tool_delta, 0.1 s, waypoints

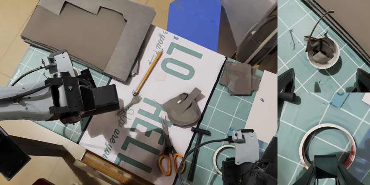R 244 771 -7, -1 97 24, 100 -1 8, 23. L -179 736 201, -22 82 53, 92 0 38, 74. Camera 826, 0 97 23, 100 0 0

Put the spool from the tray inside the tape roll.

R504499502503502497494 L500500500500500500501
